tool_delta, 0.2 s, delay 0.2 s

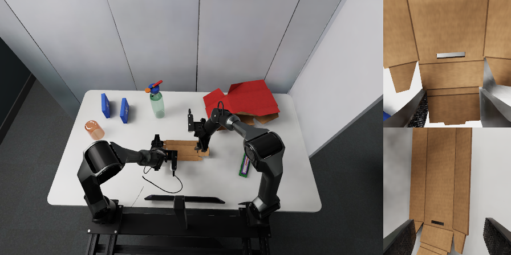R 26 892 459, -39 92 -3, -1 3 100, 65. L -165 947 440, -14 82 55, -1 55 -83, 46. Camera 978, 0 86 51, 100 0 0

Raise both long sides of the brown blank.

R504504495496501500499 L501497490517501497493
